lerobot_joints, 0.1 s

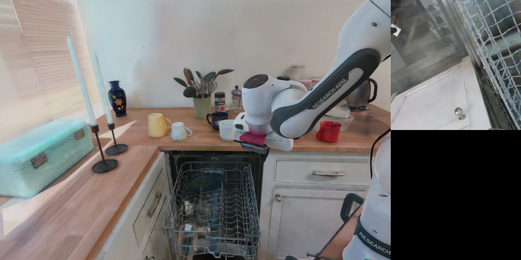R joints 12 -24 -5 -161 -36 136 -27, 371 -15 49, 10 -35 -93, 96 29 -1, 0. Camera -39 591 473, 75 -54 -39, -61 -79 -6
{"j1.pos": 12.2, "j2.pos": -23.6, "j3.pos": -5.2, "j4.pos": -160.8, "j5.pos": -36.1, "j6.pos": 135.8, "j7.pos": -27.1, "grip.pos": 0}

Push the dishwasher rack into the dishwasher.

{"j1.pos": 15.8, "j2.pos": -18.0, "j3.pos": -3.4, "j4.pos": -158.8, "j5.pos": -33.0, "j6.pos": 138.5, "j7.pos": -26.8, "grip.pos": 0}
